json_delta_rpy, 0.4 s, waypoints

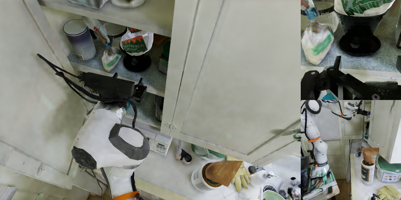R 676 34 706, 90 -31 -31, -33 -94 -2, 84. Camera 245 9 1252, 51 -6 -85, -11 -99 1

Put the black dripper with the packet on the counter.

{"arm": {"position": {"x": 7.3, "y": -1.6, "z": 9.4}, "rotation": {"roll": -1.6, "pitch": -0.9, "yaw": 0.8}}}
